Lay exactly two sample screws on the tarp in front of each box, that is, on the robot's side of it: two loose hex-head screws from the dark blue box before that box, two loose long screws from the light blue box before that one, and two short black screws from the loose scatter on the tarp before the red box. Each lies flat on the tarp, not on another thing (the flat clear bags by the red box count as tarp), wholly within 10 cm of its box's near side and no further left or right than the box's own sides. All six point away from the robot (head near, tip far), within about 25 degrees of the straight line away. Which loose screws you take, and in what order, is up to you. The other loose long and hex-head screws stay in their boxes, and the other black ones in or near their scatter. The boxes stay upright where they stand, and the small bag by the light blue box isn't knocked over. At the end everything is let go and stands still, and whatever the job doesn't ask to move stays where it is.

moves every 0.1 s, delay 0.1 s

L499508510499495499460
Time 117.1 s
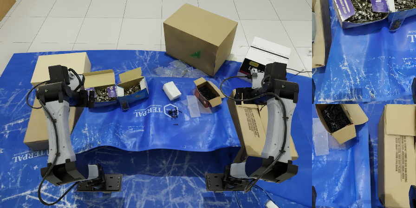C557 R599673366501588548600499499098 L423672366499587549600502498098

L498516520497490499460
L497530536495481498460
L495539546493473498460
L493539554495466498468
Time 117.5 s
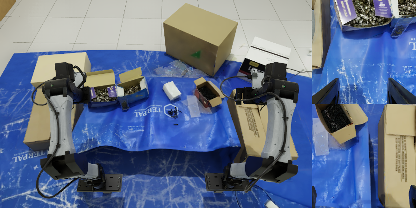C557 R599673366501588548600499499098 L423678374496588547600500507039

L491533559498463499487
L490531560501461501500
L489529562503460502500
L489532560504459503500
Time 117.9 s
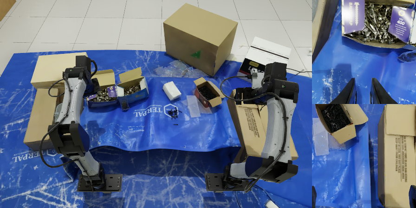C557 R599673366501588548600499499098 L423694394484592535592501539017

L490534561505459504500
L491533557506462506500
L491532552506464506500
L491527533501474505500
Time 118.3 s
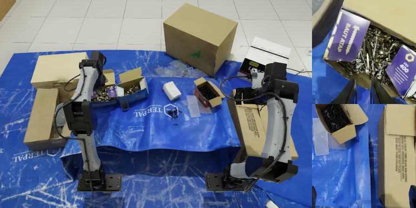C557 R599673366501588548600499499098 L422709415469592525571505570017

L492523520497484504500
L495522507495492503500
L496524502496496503500
L497521500497498502500
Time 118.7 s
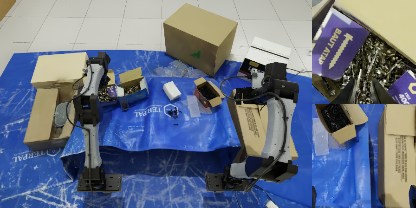C557 R599673366501588548600499499098 L420721420464593512559512580017

L497521499498499502500
L497516500
L497510498
L497503501
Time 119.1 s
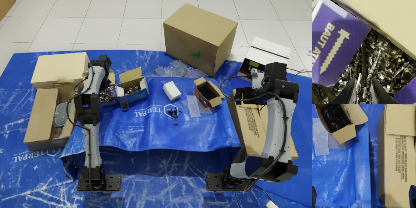C557 R599673366501588548600499499098 L420725420464593511558514580017

L497502501
L497502501
L497502501
L497502501
L497502501
L497502501
L497502501
L498502501
L498502501
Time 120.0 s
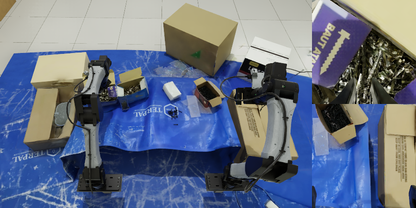C557 R599673366501588548600499499098 L420725420463592511558514580017

L498502501
L499503501
L499502501
L499502501
L499502501
L500502501
L500502501
hold
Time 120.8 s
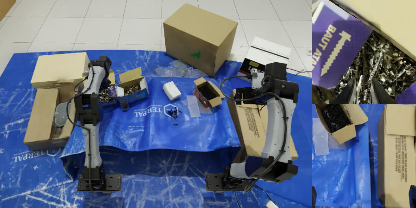C557 R599673366501588548600499499098 L420726420463592510558515580017

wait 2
L498503501500499501500
L497506502500498502500
L497506502500498502500
L497507502500498502500
L497506501
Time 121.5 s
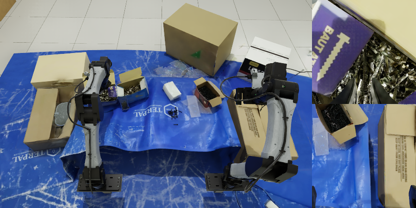C557 R599673366501588548600499499098 L419728420461592509556516581017

L498505501500498502500
L498507498
L499509498497499501500
L500509498
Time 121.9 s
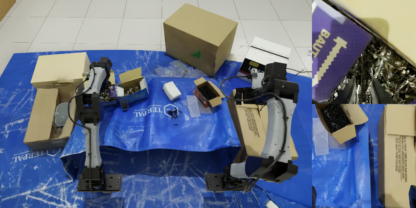C557 R599673366501588548600499499098 L418729421459591509555516582017

L500510498
L500507498498500500500
L500506498
L500508497497500500500
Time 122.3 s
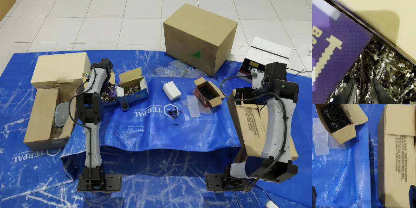C557 R599673366501588548600499499098 L418732421459591507555518582017

L500510497496500500500
L500510497496500500500
L500509498497500500500
L500512497497500500500
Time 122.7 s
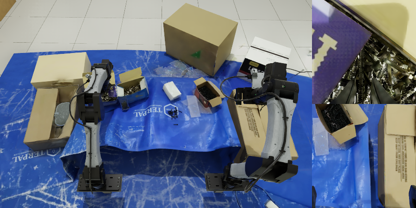C557 R599673366501588548600499499098 L418734421459591506555519582017

L501513497496500500500
L500500500500500500500
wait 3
L501501499500500500494
L501501499500500500494
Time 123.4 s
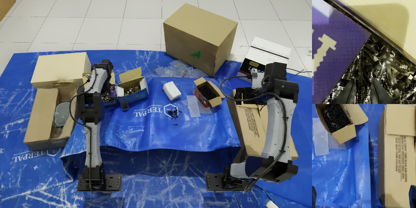C557 R599673366501588548600499499098 L418734421459591506555519582015

L500501499499500500492
L500500498499500500493
L501500499500500499495
L502501501
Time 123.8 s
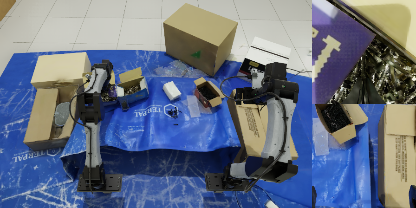C557 R599673366501588548600499499098 L418734421458590506554521581004

L502501501
L503501501
L503501501501500498504
L502501501
L502501501
L503501501
L503501501
L503501501
L503501501
L503501501
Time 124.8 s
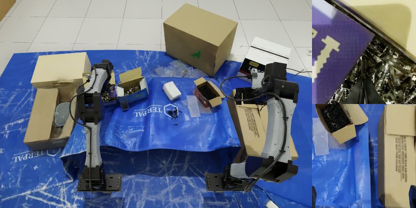C557 R599673366501588548600499499098 L418734421458590506555521581004

L503484502505499498500
L504468503509499498500
L509467502509499498500
L514466501509499498500
L514457501511500499500
L514448500513500500500
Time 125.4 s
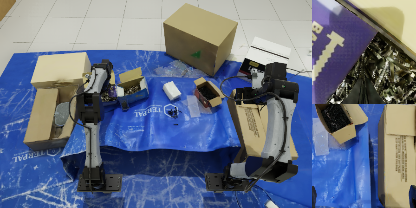C557 R599673366501588548600499499098 L419732420459591507554518582004

L509434498515501500500
L504425497517500500500
L502430488514507499500
L501440479510514498500
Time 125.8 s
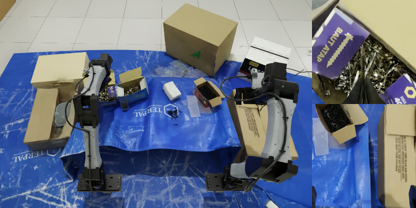C557 R599673366501588548600499499098 L421717420459589520554506584004

L500461465502525497500
L499477457497534497500
L497487447494543497500
L498490444494549497500
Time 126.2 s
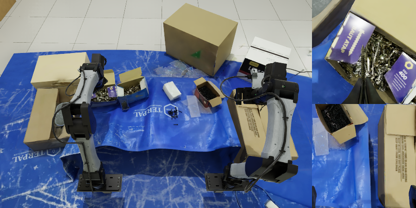C557 R599673366501588548600499499098 L420707409468589532570500571004

L502490444496553498500
L504490447499556499500
L507505462501548500500
L508518476503538500500
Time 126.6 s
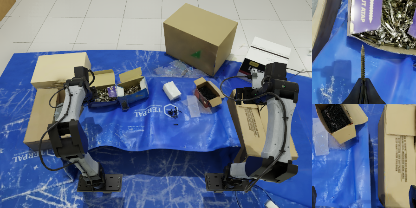C557 R599673366501588548600499499098 L416707390486592537594500534004

L510541491499526499500
L509556498495516498500
L507554502495510498500
L506552501495506498500
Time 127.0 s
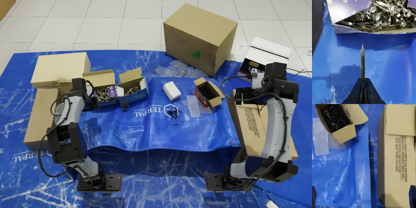C557 R599673366501588548600499499098 L417721387495592540599500512004

L505537501498505498500
L504527501499504498500
L504520501500504498500
L505517501499504498500
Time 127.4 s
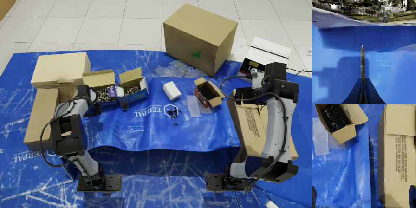C557 R599673366501588548600499499098 L417736388496593538600500510004

L505510500499503499500
L504504499500503499500
L503500499
L503499499
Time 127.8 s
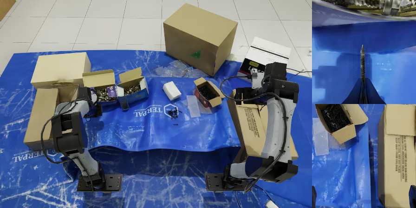C557 R599673366501588548600499499098 L417739388497593537600500510004

L503498500
L503498500
L503498500
L503498500
L503498500
L502498500
L501498500
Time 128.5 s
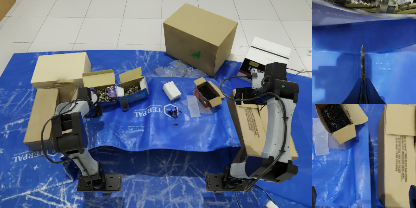C557 R599673366501588548600499499098 L417739388498593537600499508004

L501498500
hold
hold
hold
L499498499
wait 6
L500498500
hold
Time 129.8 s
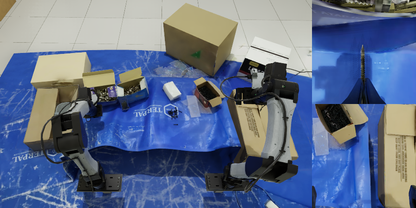C557 R599673366501588548600499499098 L418739388499593537600499507004

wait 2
L499502501499500501500
L497504502
L495506502499499502500
L494508502498499503500
L494511502498499503500
L494512502497499503500
L495515500496499502500
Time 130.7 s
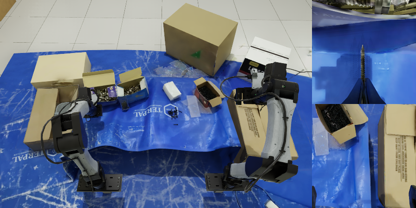C557 R599673366501588548600499499098 L418739388498593538600499507004

L496516499496499502500
L496516499496499502500
L496516499496499502500
L496518498495499501500
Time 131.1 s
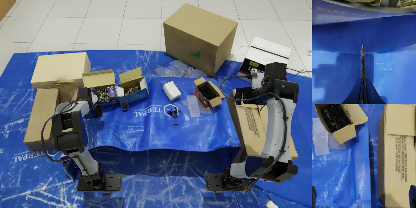C557 R599673366501588548600499499098 L417741388498593536600499507004

L496517498495499501500
L497517498495499501500
L497517498495500501500
L497516498496499501500
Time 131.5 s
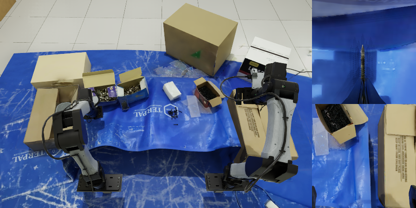C557 R599673366501588548600499499098 L418744387499594533600499507004

L497516498496499501500
L497516498495499501500
L497517497495499501500
L497519497495499501500
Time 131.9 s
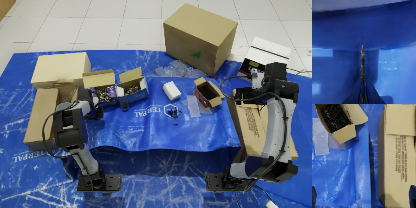C557 R599673366501588548600499499098 L418745387499595531600499507004

L500500500500500500500
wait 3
L499501500500500501514
L499501500500500501514
L499501500500500501509
L498502499
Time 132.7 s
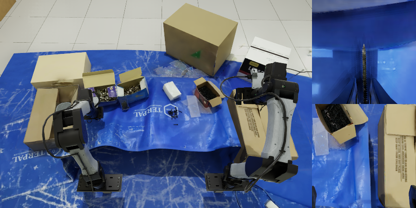C557 R599673366501588548600499499098 L418745387500595532600498507016

L498502499
L498502499
L498502500
L498502500
L498502500
L498502500
L498502500
L499502500
L499502500
L498502500
L498502500
L499502500
L499502500
L498502500
L498502500
L498502500
L499502500
L499502500
L499502500
L499502499
L498502499
L498502499
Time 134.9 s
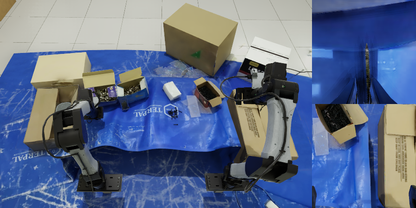C557 R599673366501588548600499499098 L418745387499595532600498506016

L499502499
hold
L499502499
L499502499
L499502499
L498482504505499502500
L497462509511499503500
L497434517514499503500
L498415523514500502500
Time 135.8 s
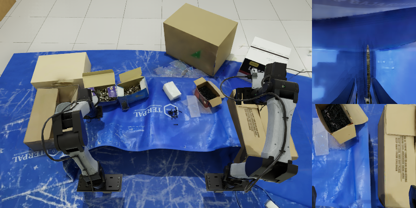C557 R599673366501588548600499499098 L417740387497593536600500507016

L502424531508498501500
L505436536503496500500
L511459536498482500500
L511477539496469501500
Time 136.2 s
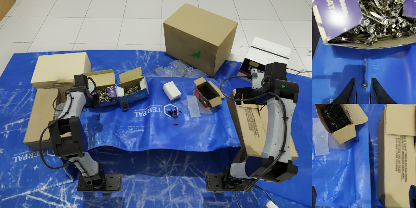C557 R599673366501588548600499499098 L418718394495592539600502509016

L511490541496459503500
L507493543499454505500
L504494541502455506500
L503494538505458507500
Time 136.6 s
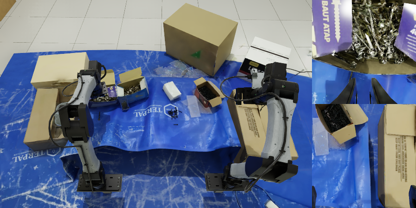C557 R599673366501588548600499499098 L424716406480595526591508540016

L500500531506465507500
L500507526507472506500
L498520512503482504500
L498529501499489503500
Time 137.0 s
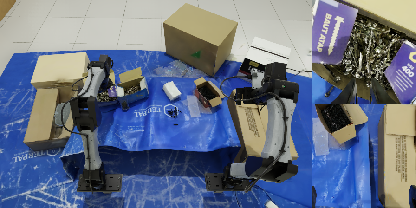C557 R599673366501588548600499499098 L425718415467593519574513566016

L499528499499494502500
L500528498497496501500
L501519499498498501500
L501512500
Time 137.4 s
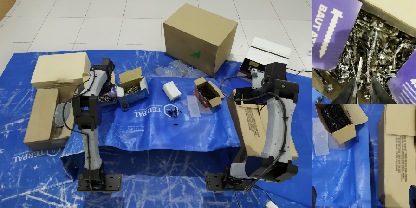C557 R599673366501588548600499499098 L424725416465592517570514570016

L501508500
L501506501
L502506501
L502506501
L502506501
L502506501
L502506501
L502506501
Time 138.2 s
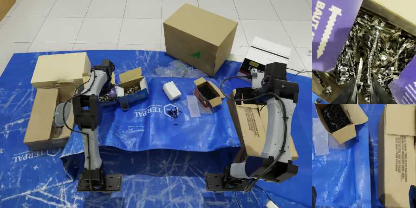C557 R599673366501588548600499499098 L424726415464592516569515570016

L502504501
hold
hold
hold
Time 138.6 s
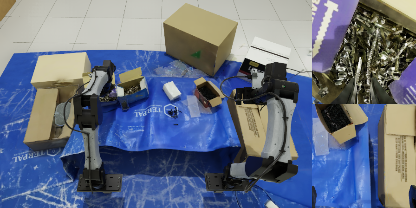C557 R599673366501588548600499499098 L425728415464592515569516571016

L501502502
L502505503500500499500
L502507504
L502508504
L502508504499500498500
L503507503
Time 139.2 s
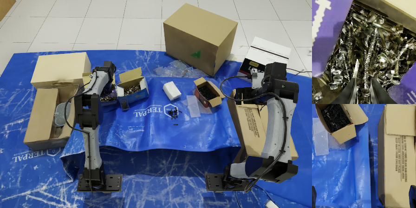C557 R599673366501588548600499499098 L425730416464592514569516571016

L503507502
L503505502500501498500
L503504502499501498500
L503507500
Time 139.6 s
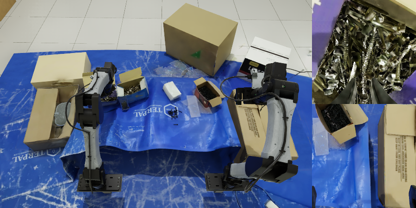C557 R599673366501588548600499499098 L425733416464592513569517571016

L503509500497501498500
L503507500
L503507500
L500500500500500500500
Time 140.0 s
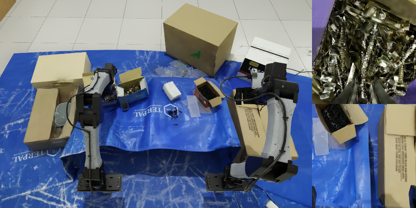C557 R599673366501588548600499499098 L425735416464592512569518570016

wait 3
L500500500500500500494
L500500500500500500494
L500500500500500500492
L500500500500500500494
L500500500500500500495
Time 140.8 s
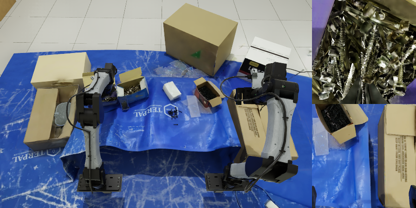C557 R599673366501588548600499499098 L425735416464592512569518570005

hold
hold
hold
L500500500500500500504
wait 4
L504488498503500500500
L507476496506500500500
L510474493506500499500
L511473492507500499500
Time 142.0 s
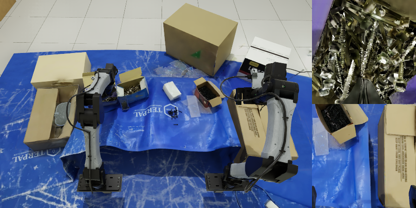C557 R599673366501588548600499499098 L426735415463592512569519570004

L509467494508500498500
L510461495509500498500
L510447496512501497500
L505438496515500497500
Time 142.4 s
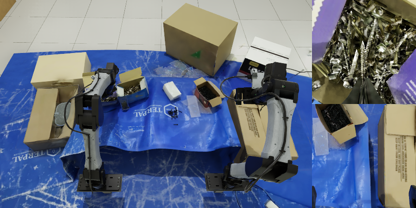C557 R599673366501588548600499499098 L428729414462591518568515571004

L502432493517500497500
L501432489518500497500
L500449476509514496500
L499466466501527496500
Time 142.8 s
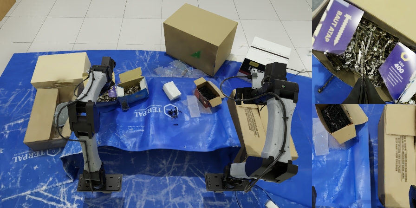C557 R599673366501588548600499499098 L428711412464588532569503572004

L498482455495540496500
L496489450494546496500
L498494450495550497500
L502496455498553497500
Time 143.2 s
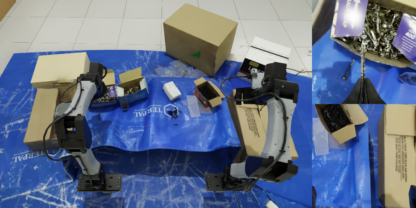C557 R599673366501588548600499499098 L425707396478591536588503547004

L505510472500542498500
L507524486502529498500
L509545497498518497500
L506558499495510496500
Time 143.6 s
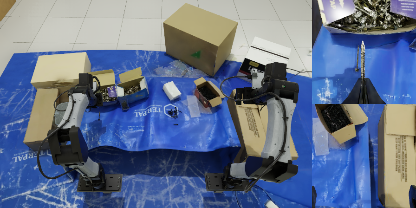C557 R599673366501588548600499499098 L424713387492591540599503513004

L503555502496506497500
L502551500496504497500
L501535500499502497500
L501525501500502497500
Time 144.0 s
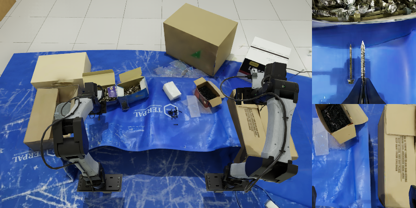C557 R599673366501588548600499499098 L424731388494593537600503508004

L501519501500502497500
L501517501500502497500
L501511500500502497500
L501505499500502497500
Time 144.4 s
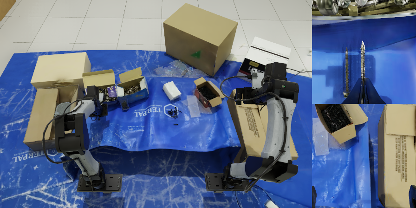C557 R599673366501588548600499499098 L424738389495593536600503508004

L501500499501502497500
L501499500501501497500
L501499500501501497500
L501502502501501497500
L501504503501501497500
L501504503501501497500
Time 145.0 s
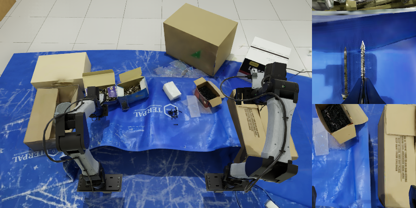C557 R599673366501588548600499499098 L424740389495593536600503507004

L501505502501501497500
L502505502501501496500
L502506500500501496500
L502507498499501496500
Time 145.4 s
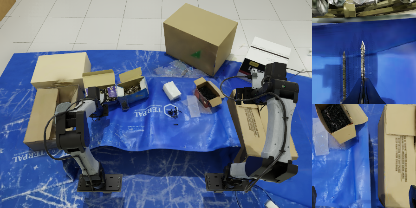C557 R599673366501588548600499499098 L424741390495593536600503507004

L502507498498501497500
L502507498498501497500
L501507498499501497500
L502506498499501497500
